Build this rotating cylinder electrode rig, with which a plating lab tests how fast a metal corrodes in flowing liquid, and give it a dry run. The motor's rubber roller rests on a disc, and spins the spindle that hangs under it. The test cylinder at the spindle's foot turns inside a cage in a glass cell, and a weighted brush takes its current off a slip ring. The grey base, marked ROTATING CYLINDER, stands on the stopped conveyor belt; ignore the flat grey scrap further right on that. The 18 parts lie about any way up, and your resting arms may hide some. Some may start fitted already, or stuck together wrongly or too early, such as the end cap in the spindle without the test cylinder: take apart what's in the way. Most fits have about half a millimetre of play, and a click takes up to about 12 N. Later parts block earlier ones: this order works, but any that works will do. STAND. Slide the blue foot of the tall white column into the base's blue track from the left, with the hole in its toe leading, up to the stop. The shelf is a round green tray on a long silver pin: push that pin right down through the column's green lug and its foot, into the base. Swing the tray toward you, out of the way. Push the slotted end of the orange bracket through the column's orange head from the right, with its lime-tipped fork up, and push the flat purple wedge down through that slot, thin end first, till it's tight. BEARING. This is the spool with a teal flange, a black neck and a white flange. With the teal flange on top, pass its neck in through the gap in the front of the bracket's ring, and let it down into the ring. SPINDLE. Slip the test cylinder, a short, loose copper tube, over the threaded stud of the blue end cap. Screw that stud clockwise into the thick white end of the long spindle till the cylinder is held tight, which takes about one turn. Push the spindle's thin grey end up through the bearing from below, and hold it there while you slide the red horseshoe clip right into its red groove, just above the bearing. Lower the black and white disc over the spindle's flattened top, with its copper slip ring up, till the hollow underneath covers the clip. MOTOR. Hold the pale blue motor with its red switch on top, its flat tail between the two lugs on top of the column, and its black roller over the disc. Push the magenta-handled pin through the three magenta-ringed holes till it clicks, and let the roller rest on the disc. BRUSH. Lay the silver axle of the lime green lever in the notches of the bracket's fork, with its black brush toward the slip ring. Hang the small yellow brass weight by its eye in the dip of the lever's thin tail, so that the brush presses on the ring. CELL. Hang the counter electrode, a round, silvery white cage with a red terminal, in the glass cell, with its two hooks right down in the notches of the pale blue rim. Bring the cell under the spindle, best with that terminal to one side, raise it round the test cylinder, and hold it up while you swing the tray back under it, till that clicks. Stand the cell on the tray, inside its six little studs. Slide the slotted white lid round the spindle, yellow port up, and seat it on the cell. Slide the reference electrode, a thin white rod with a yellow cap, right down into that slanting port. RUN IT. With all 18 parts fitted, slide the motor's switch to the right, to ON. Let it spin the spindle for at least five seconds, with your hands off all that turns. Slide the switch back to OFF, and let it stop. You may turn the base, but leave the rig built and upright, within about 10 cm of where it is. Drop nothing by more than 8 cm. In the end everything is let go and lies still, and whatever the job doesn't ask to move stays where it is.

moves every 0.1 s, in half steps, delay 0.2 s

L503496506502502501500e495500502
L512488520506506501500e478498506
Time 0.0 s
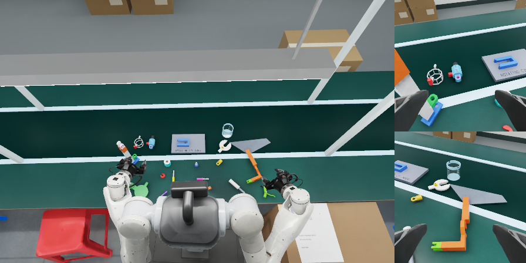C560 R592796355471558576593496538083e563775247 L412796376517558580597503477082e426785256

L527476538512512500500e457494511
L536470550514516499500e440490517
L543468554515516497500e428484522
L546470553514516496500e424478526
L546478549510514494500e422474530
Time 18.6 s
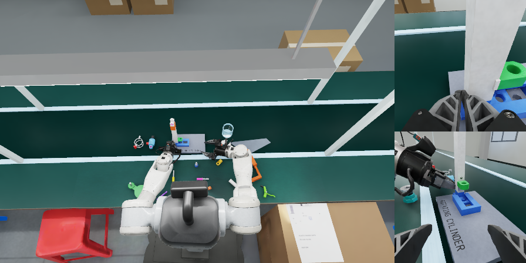C560 R504832411410529531533500594070e556785318 L456841428515549586599500483000e423790300

L510502499
L508502498
L510502499
L510502499
L510502499
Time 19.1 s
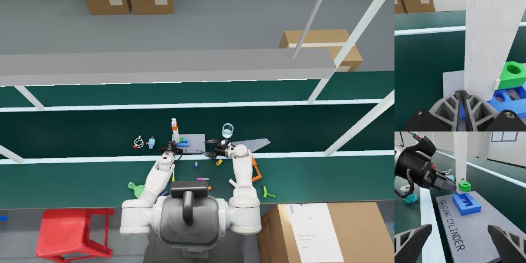C560 R504832411410529531533500594070e556785318 L458841428515549586599500483000e425790300

L509502500
L510502499
L510502499
L510502499
L510502499
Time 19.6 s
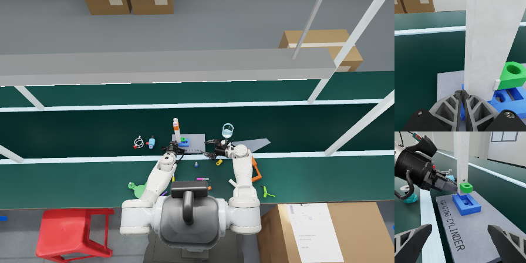C560 R504832411410529531533500594070e556785318 L460841428515549586599500483000e426790300

L510502499
L510502499
L510502499
L509502500
L512502500
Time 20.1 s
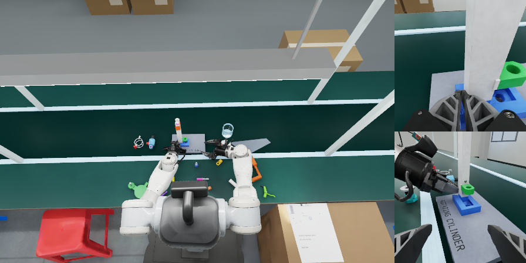C560 R504832411410529531533500594070e556785318 L462841428515549586599500483000e427791301

L517502498
L520500497
L520500497
L500500500500500500500
hold
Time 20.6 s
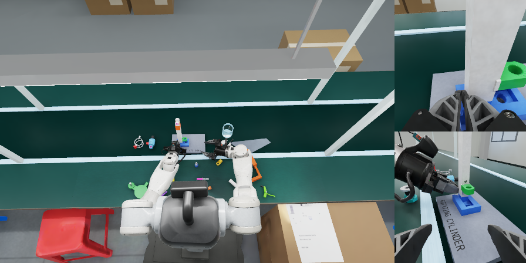C560 R504832411410529531533500594070e556785318 L462841428513550586599501485000e427791300

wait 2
L496492486
L491486475
L484480464
L478474458
L467468436493502505514
L458464415485504510508
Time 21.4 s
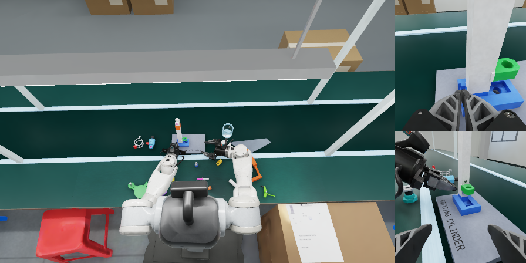C560 R504832411410529531533500594070e556785318 L460837421513550586599501484000e423791294

L461466430485504510523
L471474450486504508517
L460476444484504512521
L451476427481506514512
L438476409474508518506
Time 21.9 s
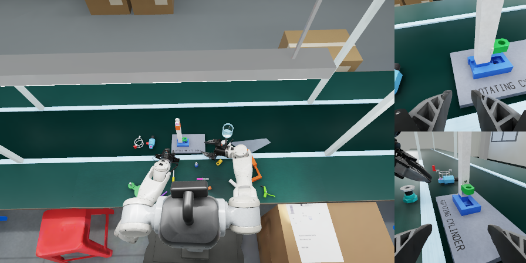C560 R504832411410529531533500594070e556785318 L450832403512563576598507479030e412787281

L432478396470510520500
L431488393470510522500
L432500392468510521500e385406489
L429512392470512522500
L428522394470512522500
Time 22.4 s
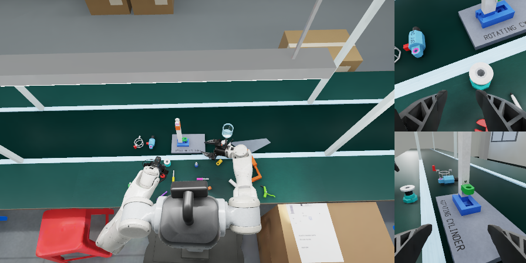C560 R504832411410529531533500594070e556785318 L433829376505583555593516468036e396774273

L440526405471510518500e436410499
L445520422477508517500e451422505
L462514445484506512500
L473510462491504509500
L487504482495502504500
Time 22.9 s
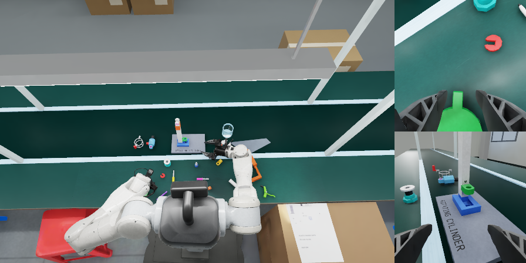C560 R504832411410529531533500594070e556785318 L419835354495594535587521456036e378753273

L498500495e490486513
Le492488514
hold
hold
hold
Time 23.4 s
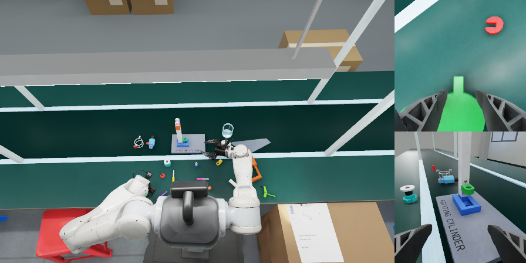C560 R504832411410529531533500594070e556785318 L417836351494594532586522454036e376750274

hold
L491524511499498502500
L486548522
L487550516e501514530
L490538513497498501500e497502530
L492528510
L495524509
